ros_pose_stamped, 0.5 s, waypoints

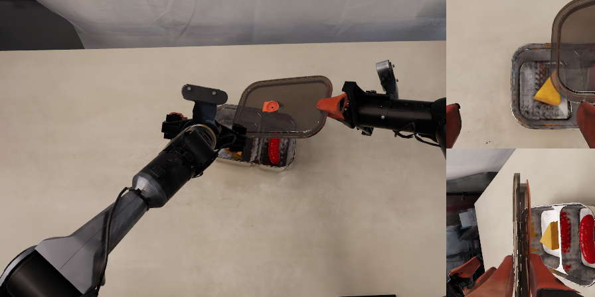R 417 -204 220, 43 74 -51, -17 -49 -85, 14. L 394 39 187, 58 -11 -81, -21 -98 -2, 98. Camera 62 22 865, 38 -1 -92, -3 -100 0
right_pose: {position: {x: 0.4166, y: -0.2036, z: 0.2197}, orientation: {x: -0.851, y: 0.181, z: -0.153, w: 0.469}}
right_gripper: {position: 0.0139}
left_pose: {position: {x: 0.3943, y: 0.0389, z: 0.1870}, orientation: {x: 0.946, y: -0.104, z: 0.307, w: 0.024}}
left_gripper: {position: 0.0984}

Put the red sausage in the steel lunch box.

right_pose: {position: {x: 0.4080, y: -0.1757, z: 0.2046}, orientation: {x: -0.857, y: 0.152, z: -0.133, w: 0.473}}
right_gripper: {position: 0.0075}
left_pose: {position: {x: 0.3902, y: 0.0392, z: 0.1898}, orientation: {x: 0.946, y: -0.105, z: 0.306, w: 0.029}}
left_gripper: {position: 0.0989}
